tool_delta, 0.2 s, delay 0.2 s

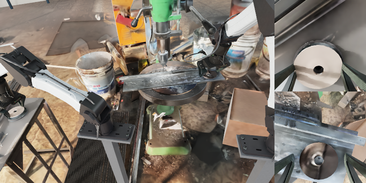R 299 527 781, -10 94 33, 96 0 30, 94. L -694 583 679, -18 98 7, 37 0 93, 80. Camera 1065, -7 61 79, 99 11 0

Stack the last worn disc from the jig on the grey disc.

R493499503500498500499 L497500503499499501486
